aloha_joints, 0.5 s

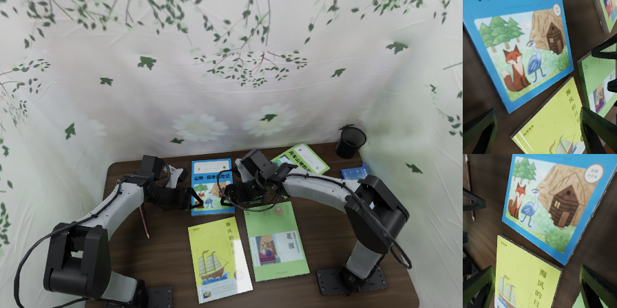R joints 41 102 64 -23 -26 33, 262 11 79, 4 63 -78, 28 -75 -60, 82. L joints -14 90 52 -39 37 -3, 267 150 77, 4 -63 -77, -28 -75 60, 82. Camera -87 30 919, 53 -3 -85, -9 -100 -2
[-0.238, 1.567, 0.915, -0.676, 0.649, -0.058, 0.84, 0.721, 1.774, 1.121, -0.401, -0.462, 0.580, 0.83]

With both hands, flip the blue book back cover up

[-0.232, 1.648, 0.885, -0.599, 0.656, -0.014, 0.83, 0.739, 1.829, 1.075, -0.275, -0.435, 0.627, 0.84]
